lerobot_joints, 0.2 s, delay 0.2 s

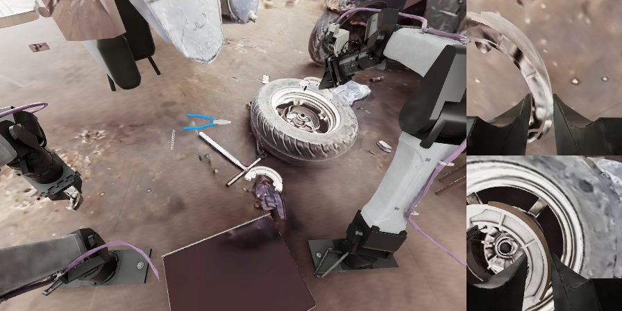R joints -12 116 105 -40 -32 -37, 512 -349 176, 64 40 -66, 57 -82 6, 24. L joints 28 67 41 -45 -11 -20, 178 429 69, 20 32 -93, 78 -63 -6, 23. Camera -81 10 551, 61 -5 -79, -5 -100 2
{"right_j1.pos": -12.5, "right_j2.pos": 115.6, "right_j3.pos": 105.2, "right_j4.pos": -40.5, "right_j5.pos": -31.7, "right_j6.pos": -37.4, "right_grip.pos": 27, "left_j1.pos": 28.5, "left_j2.pos": 67.2, "left_j3.pos": 41.1, "left_j4.pos": -44.5, "left_j5.pos": -11.2, "left_j6.pos": -20.1, "left_grip.pos": 26}

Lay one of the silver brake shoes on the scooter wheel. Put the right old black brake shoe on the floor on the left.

{"right_j1.pos": -14.7, "right_j2.pos": 126.8, "right_j3.pos": 122.7, "right_j4.pos": -44.2, "right_j5.pos": -30.0, "right_j6.pos": -37.4, "right_grip.pos": 0, "left_j1.pos": 26.3, "left_j2.pos": 61.8, "left_j3.pos": 39.0, "left_j4.pos": -44.3, "left_j5.pos": -7.7, "left_j6.pos": -17.8, "left_grip.pos": 0}
